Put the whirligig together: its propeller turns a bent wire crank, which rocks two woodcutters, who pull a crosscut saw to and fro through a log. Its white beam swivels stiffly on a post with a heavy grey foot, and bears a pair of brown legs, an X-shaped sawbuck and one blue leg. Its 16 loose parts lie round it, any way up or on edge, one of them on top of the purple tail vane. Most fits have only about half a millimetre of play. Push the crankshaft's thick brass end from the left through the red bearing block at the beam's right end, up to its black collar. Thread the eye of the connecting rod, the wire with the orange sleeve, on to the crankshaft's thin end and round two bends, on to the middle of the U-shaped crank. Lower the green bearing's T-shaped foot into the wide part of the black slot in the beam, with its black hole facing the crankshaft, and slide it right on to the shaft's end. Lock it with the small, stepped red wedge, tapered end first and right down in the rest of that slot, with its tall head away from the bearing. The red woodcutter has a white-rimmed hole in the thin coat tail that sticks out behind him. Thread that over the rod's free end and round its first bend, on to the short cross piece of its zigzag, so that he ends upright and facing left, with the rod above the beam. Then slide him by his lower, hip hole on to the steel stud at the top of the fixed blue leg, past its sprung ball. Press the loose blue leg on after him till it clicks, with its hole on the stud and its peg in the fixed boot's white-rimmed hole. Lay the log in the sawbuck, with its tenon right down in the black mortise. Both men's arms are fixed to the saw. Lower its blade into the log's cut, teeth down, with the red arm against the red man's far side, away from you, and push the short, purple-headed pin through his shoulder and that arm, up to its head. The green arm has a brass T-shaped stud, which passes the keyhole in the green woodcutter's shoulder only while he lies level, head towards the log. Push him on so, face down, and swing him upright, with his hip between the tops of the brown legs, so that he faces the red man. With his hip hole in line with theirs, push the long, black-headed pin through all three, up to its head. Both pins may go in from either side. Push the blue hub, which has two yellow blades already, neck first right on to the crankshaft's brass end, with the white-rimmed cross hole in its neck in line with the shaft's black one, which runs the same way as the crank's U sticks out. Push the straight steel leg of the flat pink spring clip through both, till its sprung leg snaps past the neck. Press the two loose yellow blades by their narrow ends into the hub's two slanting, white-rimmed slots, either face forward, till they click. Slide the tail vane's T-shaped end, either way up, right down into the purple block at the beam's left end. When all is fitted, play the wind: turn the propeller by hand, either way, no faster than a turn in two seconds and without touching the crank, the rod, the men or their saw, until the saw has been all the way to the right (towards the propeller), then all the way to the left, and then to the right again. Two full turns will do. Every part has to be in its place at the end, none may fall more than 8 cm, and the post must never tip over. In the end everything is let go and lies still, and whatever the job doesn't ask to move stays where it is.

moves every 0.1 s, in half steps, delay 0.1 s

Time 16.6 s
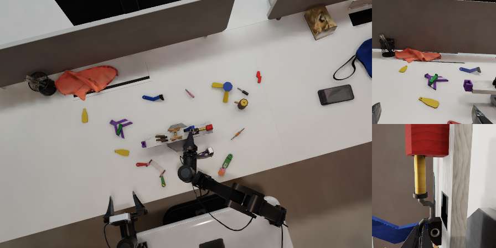C581 R501812292504512599502599488004 L434794229478501598597493522088

R505498504
R503496503
R503496503
R502496501
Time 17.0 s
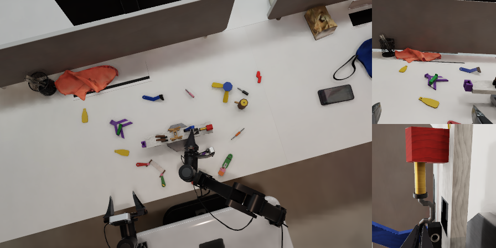C581 R503812293504512599503599488004 L434794229478501598597493522088

R502494501
R500496500
R502496501
R504496499
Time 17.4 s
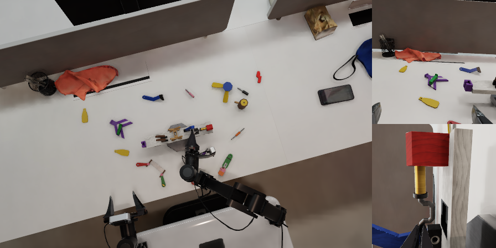C581 R503812293504512599502599488004 L434794229478501598597493522088

R504498499
R506498502
R508500502
R506500502
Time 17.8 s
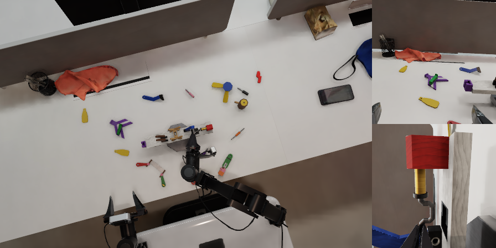C581 R504812293503512599502599488004 L434794229478501598597493522088

R501500502
hold
R499498502
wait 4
R502498501499500502497
R504496499499502504497
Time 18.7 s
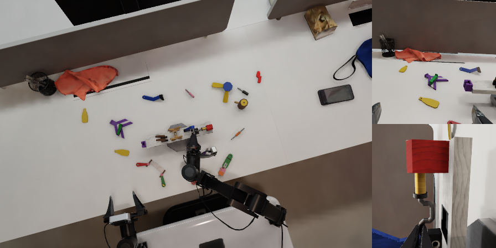C581 R505812293504512599502599488004 L434794229478501598597493522088

R506498500
R506500500
R508500502
R506500502
